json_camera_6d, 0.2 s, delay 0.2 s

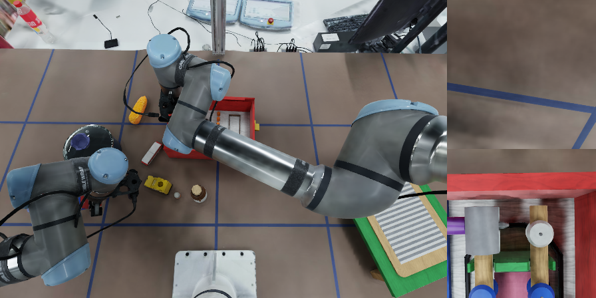R -145 -118 760, -4 34 94, -100 -8 -2, 31. L -416 158 670, -57 40 72, 21 91 -35, 50. Camera 788, 1 -36 -93
{"right": {"position": [-0.145, -0.118, 0.760], "rotation": [-0.067, 0.938, -0.340, -0.997, -0.077, -0.015], "gripper": 0.031}, "left": {"position": [-0.416, 0.158, 0.670], "rotation": [0.797, 0.049, 0.602, 0.207, 0.914, -0.348], "gripper": 0.050}}

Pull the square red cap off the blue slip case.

{"right": {"position": [-0.058, -0.174, 0.709], "rotation": [-0.291, 0.935, -0.201, -0.923, -0.329, -0.197], "gripper": 0.032}, "left": {"position": [-0.417, 0.158, 0.670], "rotation": [0.797, 0.048, 0.602, 0.207, 0.914, -0.348], "gripper": 0.010}}
